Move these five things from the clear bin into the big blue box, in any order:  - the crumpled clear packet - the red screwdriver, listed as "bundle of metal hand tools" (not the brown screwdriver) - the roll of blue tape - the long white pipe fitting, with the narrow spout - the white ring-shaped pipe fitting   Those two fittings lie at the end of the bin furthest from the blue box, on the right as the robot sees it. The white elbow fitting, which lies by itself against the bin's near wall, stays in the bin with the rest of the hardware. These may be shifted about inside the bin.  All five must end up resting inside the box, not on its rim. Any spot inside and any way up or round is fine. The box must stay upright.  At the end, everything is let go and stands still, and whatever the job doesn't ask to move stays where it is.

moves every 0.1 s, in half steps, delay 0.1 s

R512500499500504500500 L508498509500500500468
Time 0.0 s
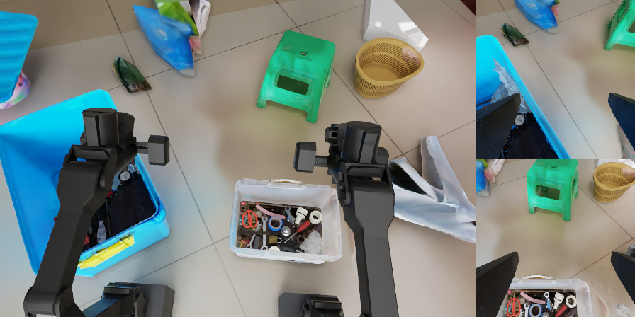C562 R557661344506566575600500492087 L442665351506566575600499492086

R523500498500508500500 L520498518500500500468
R554500494500518500500 L547500533498500497482
R577500488500524500500 L565506545494498495500
R608500476500534500500 L595532542485496489500
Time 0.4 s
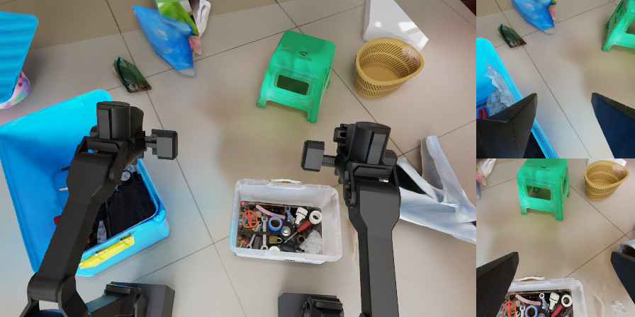C562 R564661344512566574599500484087 L449665356507567574600499491054

R625500467500540500500 L612556535477492484500
R635500453500544500500 L624574521473490485500
R634498444500546500500 L624580511471488486500
R626498432500546500500 L623584498472486491500
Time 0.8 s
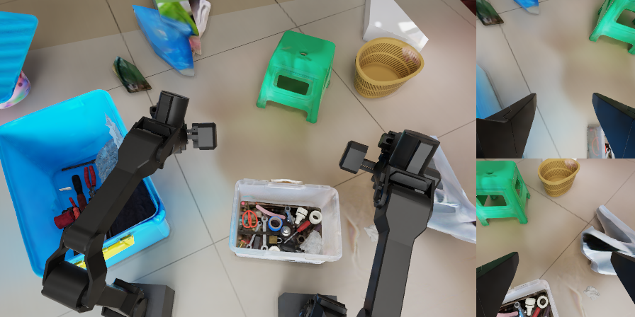C562 R589661336533566568590500456087 L471677362509577563599490498054

R618498425500544500500 L623588488474484494500
R594500432500536500500 L619590476476484497500
R574500439500530500500 L616592468478486500500
R546500458500520500500 L608592456482484503500
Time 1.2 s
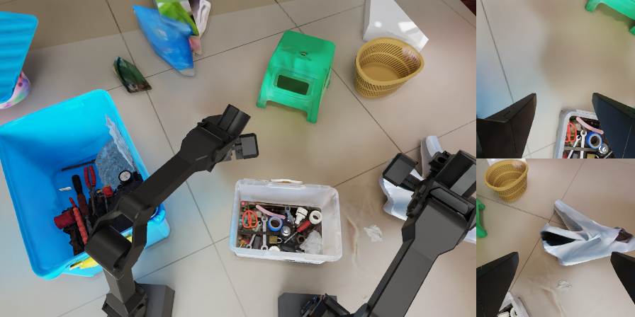C562 R611661322550566556574500433087 L495696358505587549599488511054

R528498471500514500500 L606594449485484503500
R511498488 L600598440487484506500
R507498495 L595600437490486507500
L584604435494486509500
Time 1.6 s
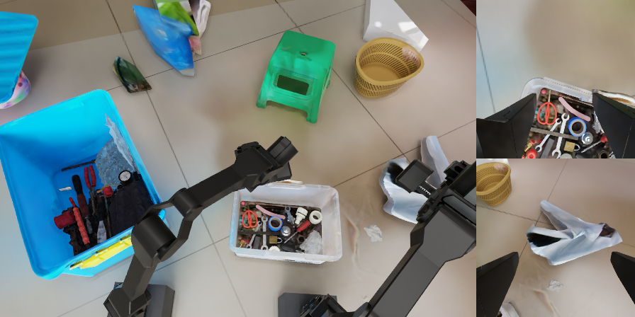C562 R616661317555566552569500427087 L516715347497591541597494522054

L576610435497484509500
L557602448500486507500
L540592460501488504500
L521562478499492503500
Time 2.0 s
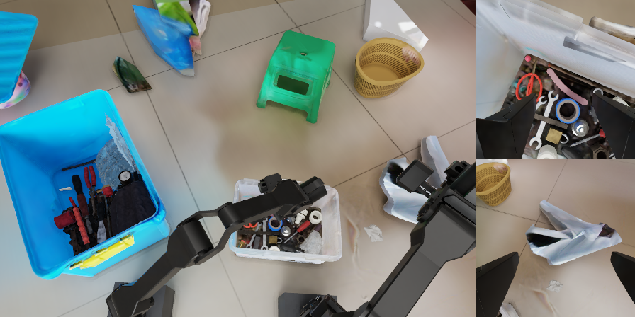C562 R616661317555566552568500427087 L529736335487591539595500531054

L514540488
L507518495
L502506499
hold
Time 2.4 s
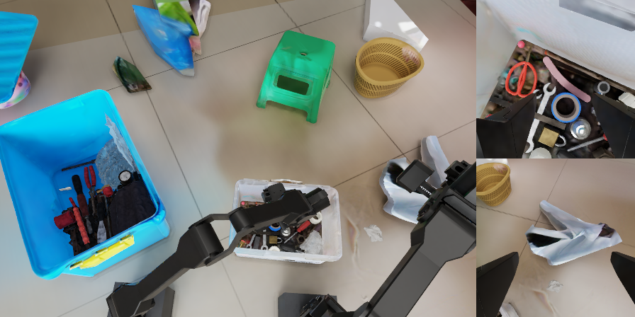C562 R616661317555566552568500427087 L531744333485591538594501534054

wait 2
L504512499
L509524499500498500500
L513556494502492499500
L514578493502486499500
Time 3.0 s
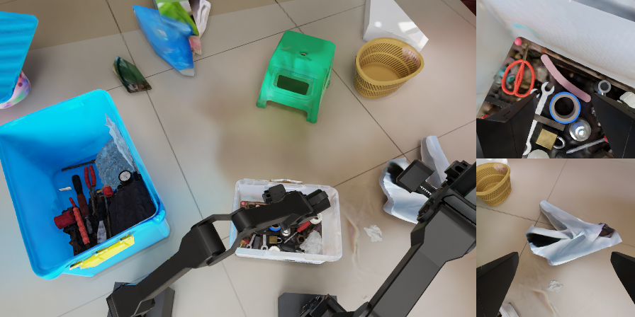C562 R616661317555566552568500427086 L532747333485591538594501535054

L512576489502488499500
L508562490499492498500
L506542491
L504530495
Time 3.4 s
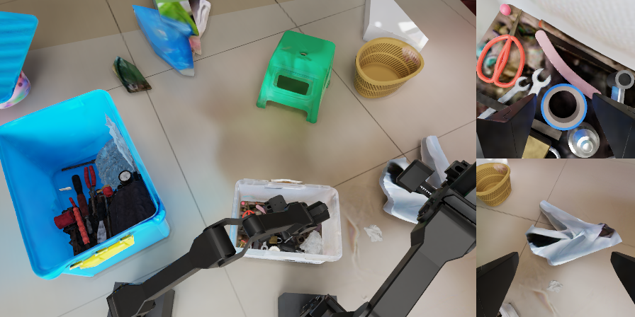C562 R616661317555566552568500427087 L533761330483591538591500541054

L505514497
L502504499
L500500500500498500460
L500500500500498500460
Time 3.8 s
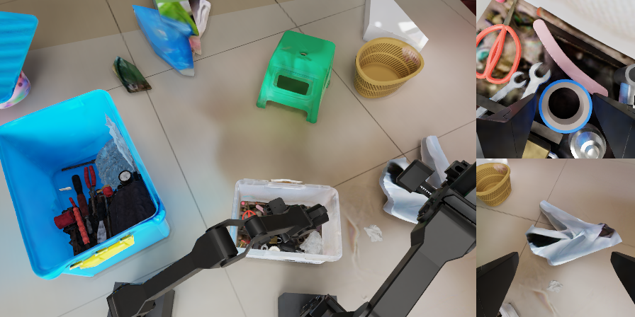C562 R616661317555566552568500427087 L534764330483591538591500541049

L500498500502498499460
L502500499500500500460
L502500499500500500460
L501500502500500500460
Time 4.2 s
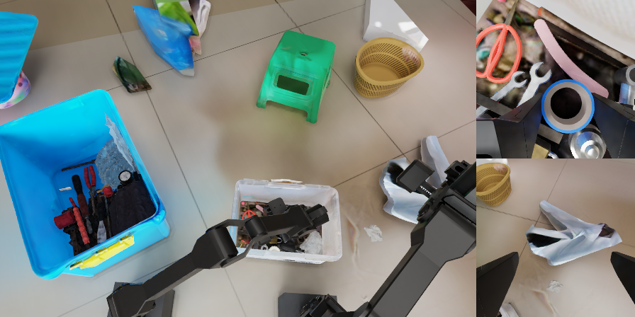C562 R616661317555566552568500427087 L534764330483591538591500542041

hold
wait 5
L500486500
L499472498
L494440502496500498490
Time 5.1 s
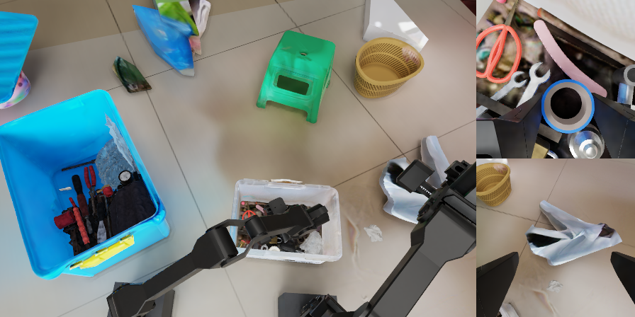C562 R616661317555566552568500427087 L534762330483591538591500542041

L489414505493502497490
L471388518492502498490
L454372529493500500490
L434372538493498500490
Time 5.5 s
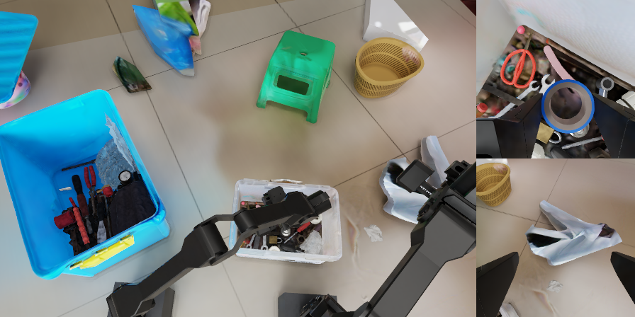C562 R616661317555566552568500427087 L531744332484593534591501542041

L422378542492498498490
L408392539492498498490
L400396538491498497490
L388406531492498496490
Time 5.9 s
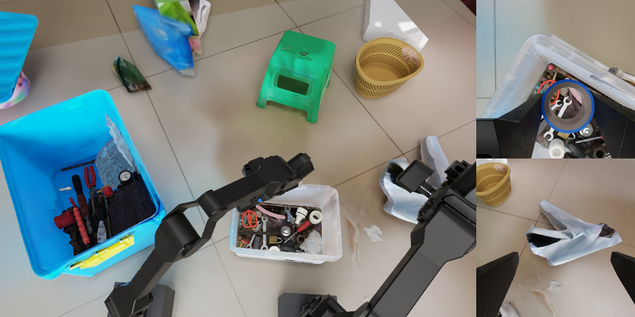C562 R616661317555566552568500427087 L515720341485595528590502543041

L380414527491498494490
L371424521493500493490
L369430515493500490490
L364440507495500489490
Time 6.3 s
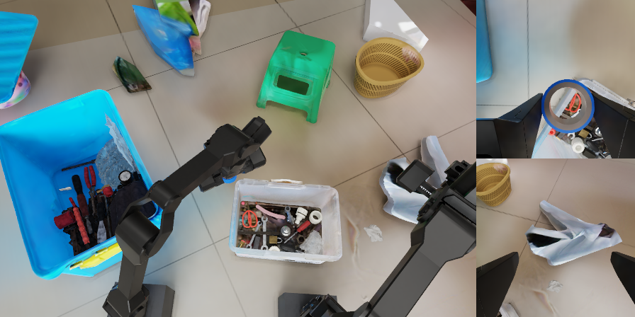C562 R616661317555566552568500427087 L491702346489597522590500545041

L361446499496500488490
L358456489501502487490
L358460482504502488490
L357470470511502488490
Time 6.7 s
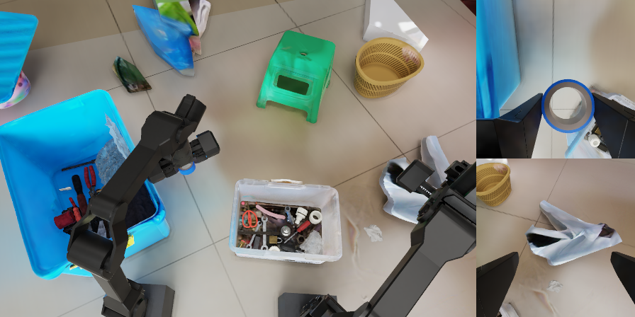C562 R616661317555566552568500427087 L463692346498598521589492545041

L358476464515502487490
L371500458516502491490
L382518456515502494490
L402554454513504494490
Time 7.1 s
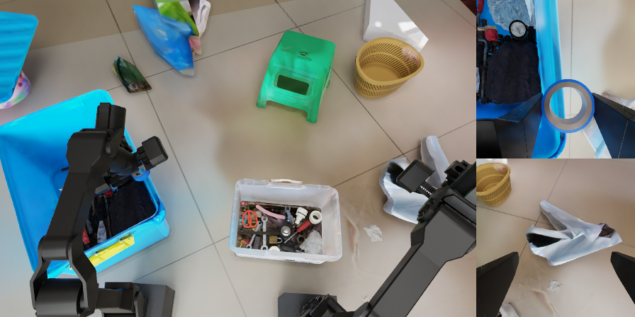C562 R616661317555566552568500427087 L436688338507595530588481543041

L414576453509504492490
L433602456510504493490
L438612460514500493490
L470618474511502495490
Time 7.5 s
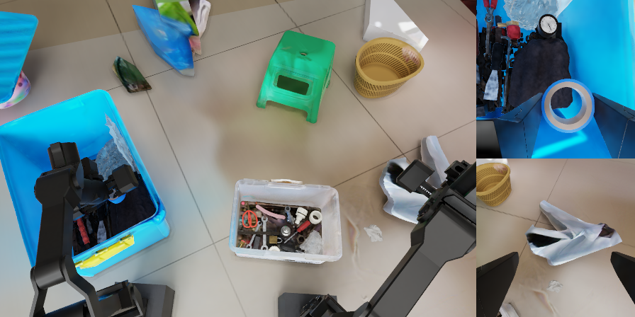C562 R616661317555566552568500427087 L420705329513592537588472539041

L494614487506498498490
L508592497502500503490
L508572497501500504490
L506546501500502507490
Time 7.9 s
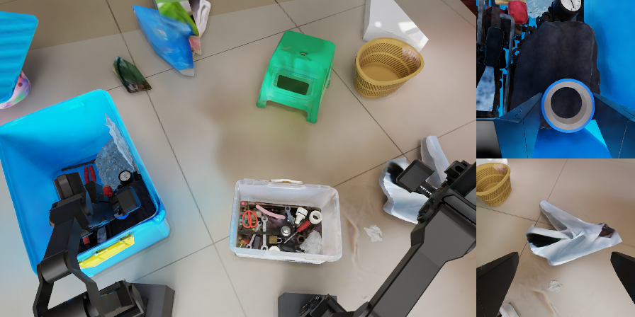C562 R616661317555566552568500427087 L418725326513590541588470538041

L503532501
L500514500499498503520
L501506497500498500520
L500500500500500500519
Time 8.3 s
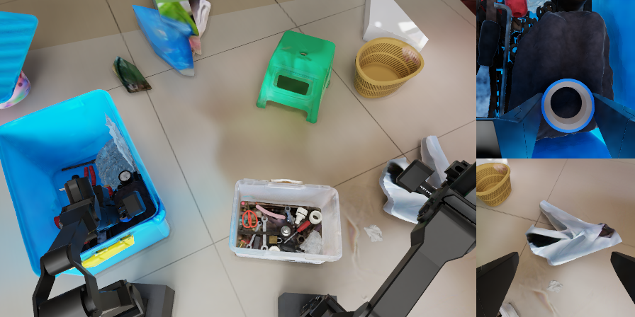C562 R616661317555566552568500427087 L419730326511591541589473538050

L499500498
hold
hold
hold
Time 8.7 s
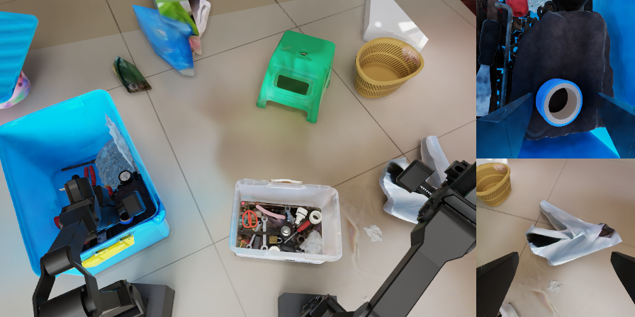C562 R616661317555566552568500427087 L419730326511591541588473538061

hold
L498490501
L497478499
L492446498501500497500
L487422499
L493398505502504499514
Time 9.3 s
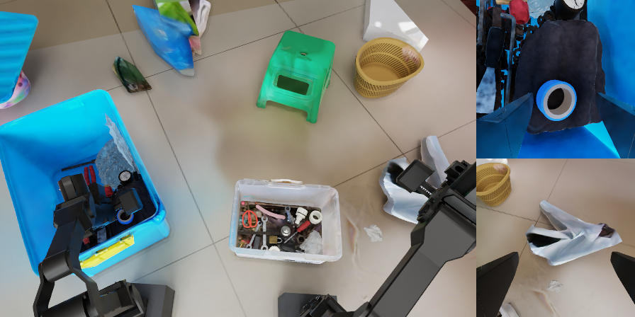C562 R616661317555566552568500427087 L417723326511591541588472538061

L504386509503506501514
L528384529507508500507
L545390544510510500500
L572406555509512496500
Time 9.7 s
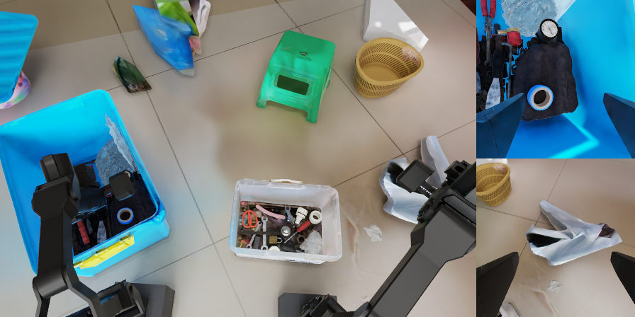C562 R616661317555566552568500427087 L420701330514589543590471532076

L589420558506514491500
L609440556503514486500
L620454553500514483500
L629478542495516482500
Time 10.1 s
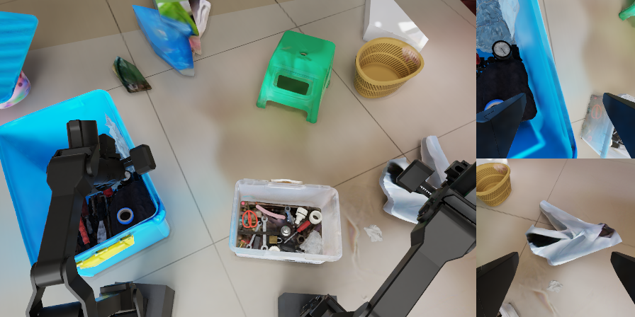C562 R616661317555566552568500427087 L439687342523586545590464523075

L632496533487514482500
L639512521484514484500
L641518514484514484500
L642526504484516487500
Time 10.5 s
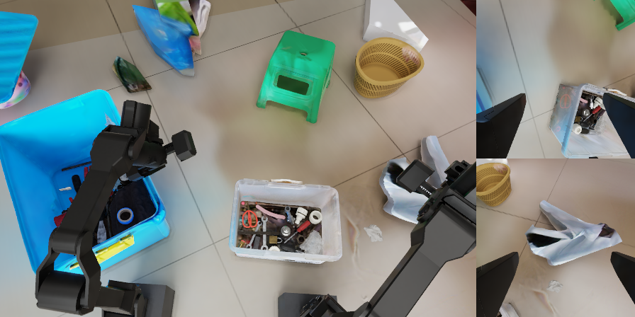C562 R616661317555566552568500427087 L466687348537586535588455517075

L641530497482516488500
L637536487484516491500
L634540480484516491500
L630546470485516493500
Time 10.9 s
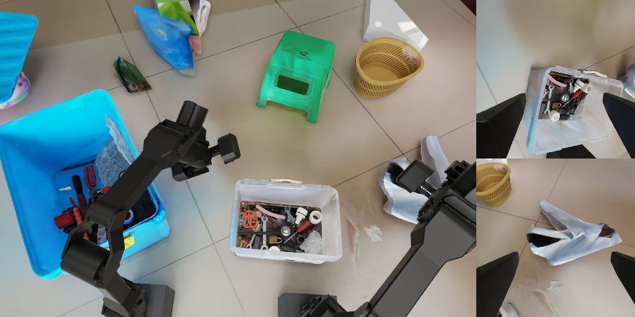C562 R616661317555566552568500427087 L494694346546586521586451513075

L629552464485516496500
L621560457486514497500
L617564451484514499500
L608574445484514499500
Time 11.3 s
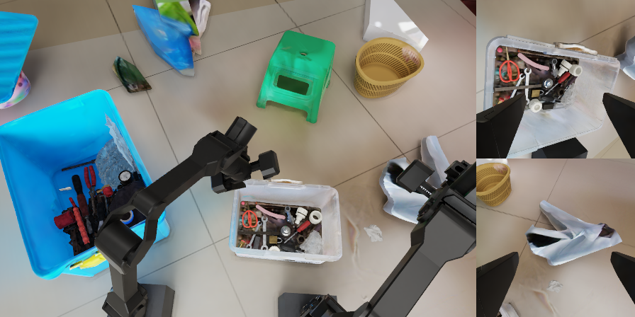C562 R616661317555566552568500427087 L519705338550586507586450508075

L603578441487514499500
L593588438488514501500
L585592436488514501500
L574600434488512501500
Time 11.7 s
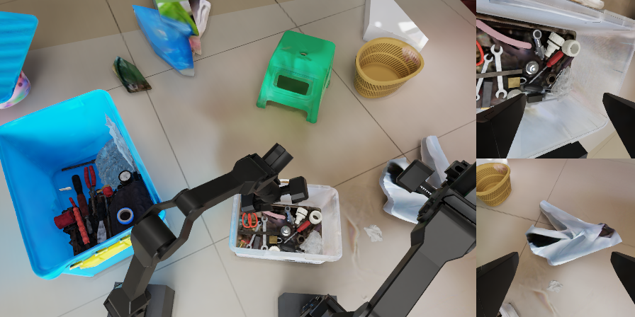C562 R616661317555566552568500427087 L538722326550587494587451504075

L568600436491510501500
L556588447494508499500
L546576458496506498500
L531550474
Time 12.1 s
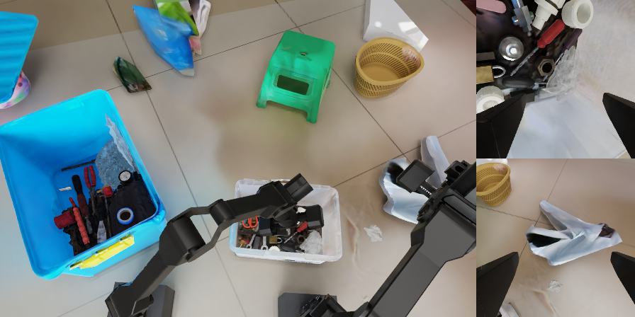C562 R616661317555566552568500427087 L551741314549586486587451501075

L520534484
L510514493
L503506501
hold
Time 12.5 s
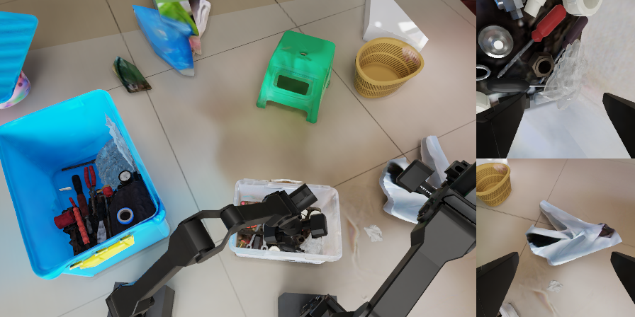C562 R616661317555566552568500427086 L554747311549586485587450501075

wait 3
L505508497
L507516493
L520530486499502496500
L529540482501502494500
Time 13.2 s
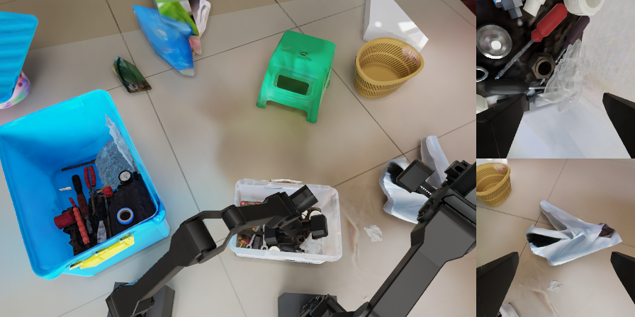C562 R616661317555566552568500427087 L555749310550586485587450501075

L531542486503502493500
L529534492503500493500
L520522501504500495500
L511518502
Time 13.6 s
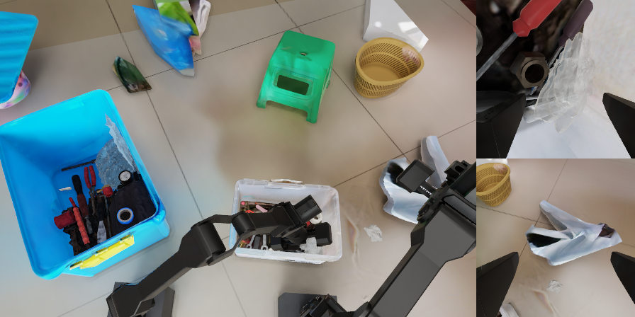C562 R616661317555566552568500427087 L560757308553584486584446499075

L506508501
L503502501
L500500500502498499460
L501500502502498499460
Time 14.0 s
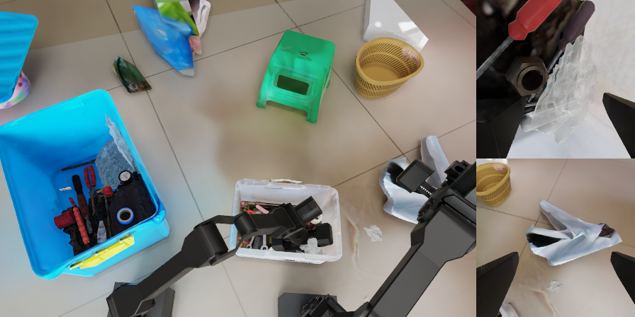C562 R616661317555566552568500427087 L561758308554583487584446499068

L500502500500500500460
L498502501498500501460
L503498501501500497467
L504500499501500497468
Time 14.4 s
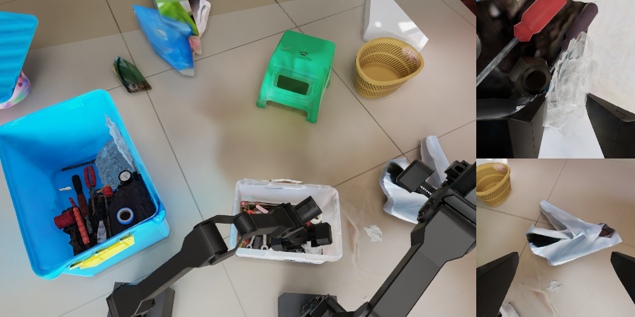C562 R616661317555566552568500427087 L561758308553584487584446500032

L502500499502500499468
L503498501502500499468
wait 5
L502488499
L502472499
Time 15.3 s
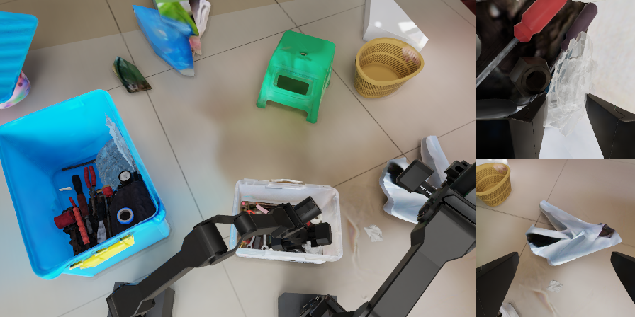C562 R616661317555566552568500427087 L561758308554583487584446499031

L497448502498502501470
L493428505497502499472
L484408530502500499472
L472400551506500498473
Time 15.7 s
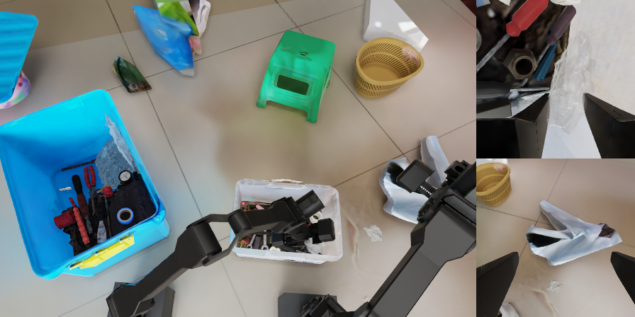C562 R616661317555566552568500427087 L560747309553584485584446499028

L456396577513500498490
L446398591516498499490
L432408598517498500490
L423418602517498500490
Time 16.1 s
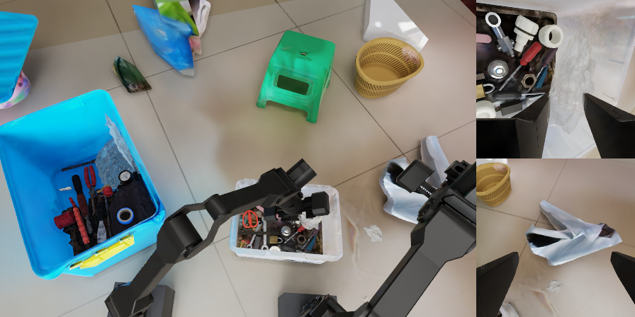C562 R616661317555566552568500427087 L552727325554584492584446495028

L413432602518498502490
L405442602517496503490
L400448598517496503490
L395450597518496505490
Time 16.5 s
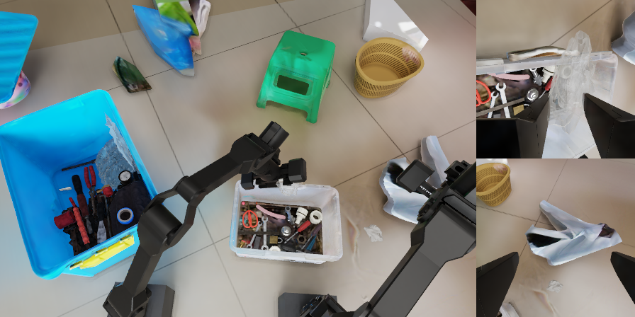C562 R616661317555566552568500427087 L534714345552585502585448491027

L389452592518498505490
L385454587518498505490
L379456582518498505490
L377456576519498506490
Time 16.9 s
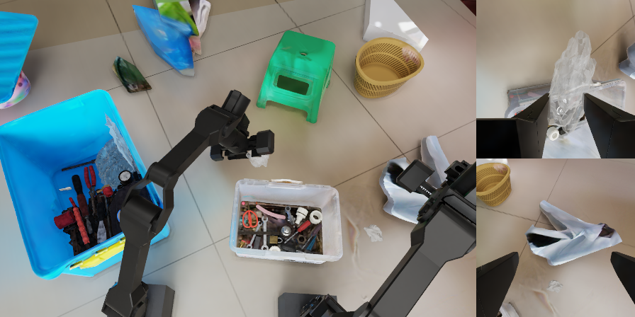C562 R616661317555566552568500427086 L512705364550586512586452486027

L373456569519498506490
L371456563519500506490
L366458556520500508490
L363458549518498509490
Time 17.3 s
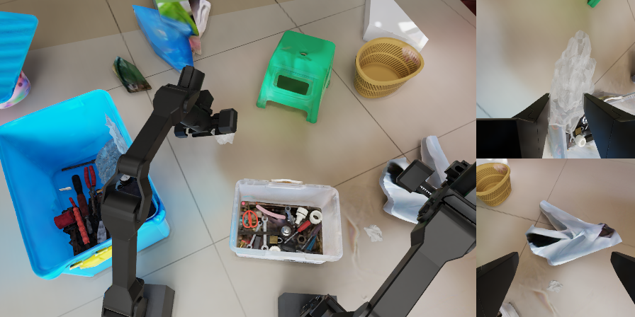C562 R616661317555566552568500427086 L486696377546586523588457481027

L362458540518496509490
L360454534520496511490
L358456523518496512490
L358454516518496512490
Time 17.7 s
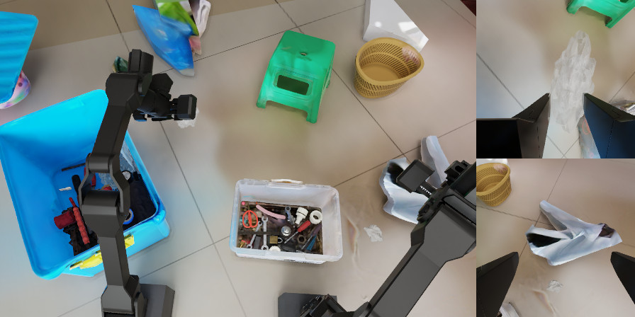C562 R616661317555566552568500427086 L458687385541585534591465478027

L355460505516494513490
L355462498516494513490
L365478484511492512490
L371490475505490511490
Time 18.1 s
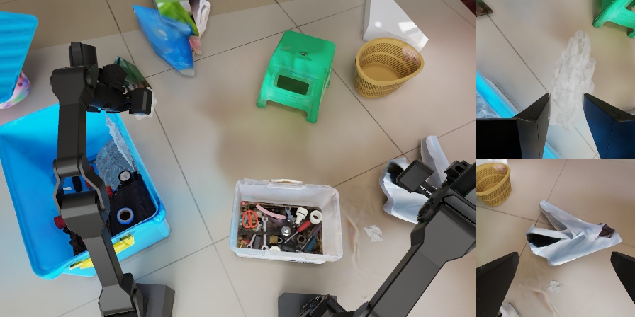C562 R616661317555566552568500427086 L429679385532584544594475478027

L380524457491490508490
L381548444485488506490
L394578435477488502490
L404592432474488498490
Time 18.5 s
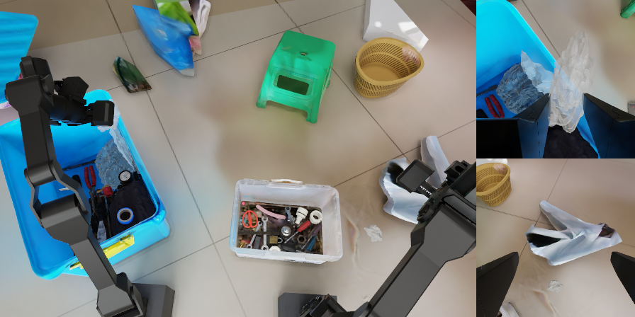C562 R616661317555566552568500427086 L405685376526588541597478486026

L432610437472494495490
L451628444471498493490
L475640454474502491490
L494644463476506490490
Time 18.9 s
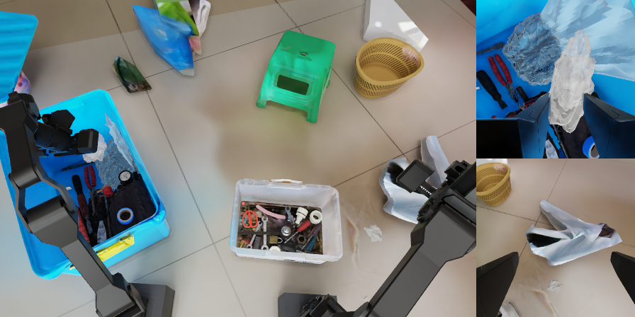C562 R616661317555566552568500427086 L393707363528593524596472494026

L508630470479508490490
L519612475484510491490
L517582483491508494490
L512562489494506495490
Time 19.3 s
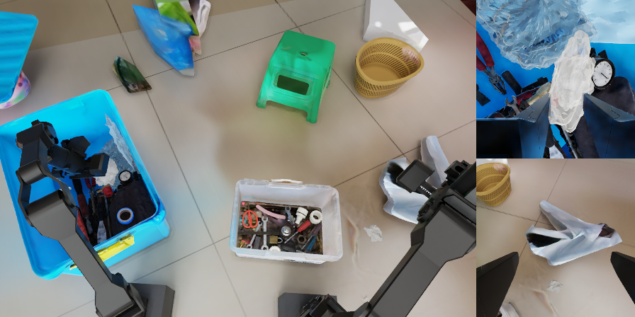C562 R616661317555566552568500427086 L395732356536593510593465493026

L506536498
L508530497499504498490
L509526496496502498536
L508522494496502498536
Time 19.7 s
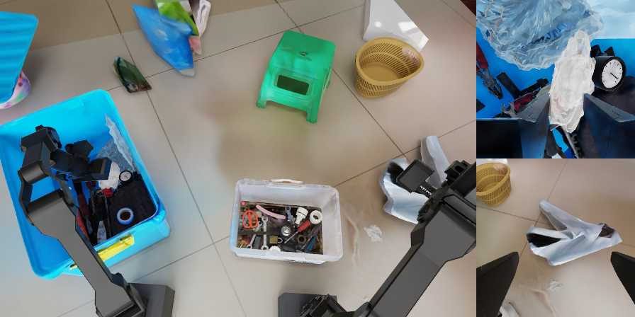C562 R616661317555566552568500427086 L395734356537592511593464491027

L508520497497502499532
L499510498498500501511
L497498502
hold
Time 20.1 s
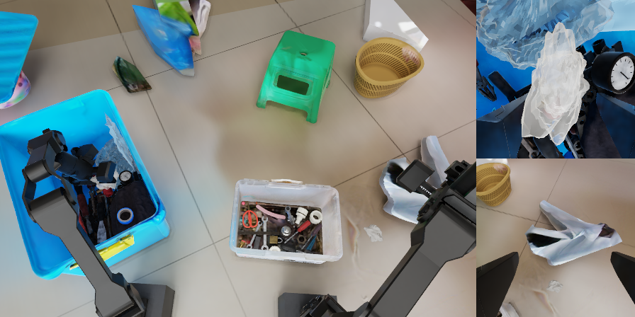C562 R616661317555566552568500427086 L397739355538592507592463491062

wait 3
L497488499
L497476502501502502500
L481446508507502507500
L469424512512502514500
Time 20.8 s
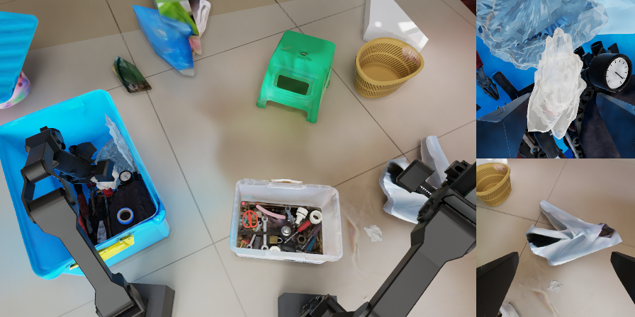C562 R616661317555566552568500427086 L396736356537593508593464490062

L460396523519504521488
L460378533524504525488
L475374549530508526500
L491380560532512524500
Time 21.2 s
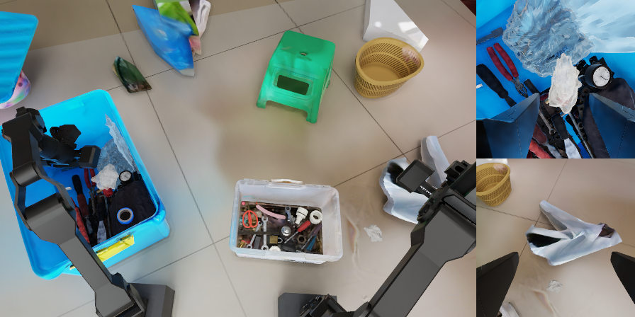C562 R616661317555566552568500427086 L388715361524595520596479484049

L522396577535520519500
L543406587539524517500
L571424585534526510500
L587438580531526506500
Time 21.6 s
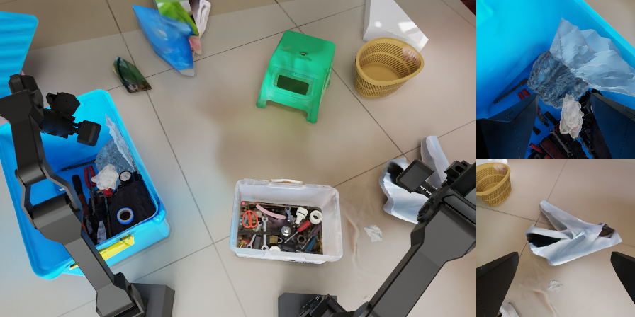C562 R616661317555566552568500427086 L393695377516590540595497468051

L610464567524528500500
L625484557518530495500
L637500544510530493500
L643508535505530494500
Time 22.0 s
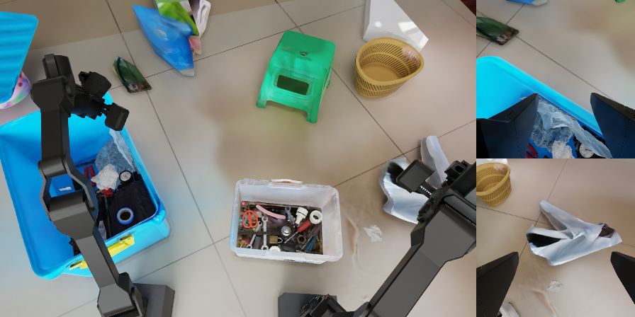C562 R616661317555566552568500427086 L416689391526583550586503449051

L642518523504526499500
L645526516504526502500
L642532508503522505500
L642530504505522507500
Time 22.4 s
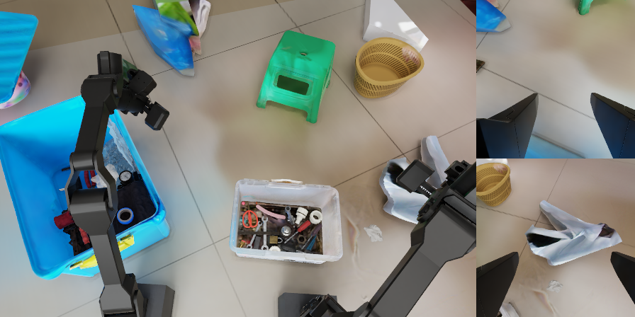C562 R616661317555566552568500427086 L445692395535581546575505434051

L640534495504520509500
L643534488507520510500
L641536482507520507500
L639532476509518506500
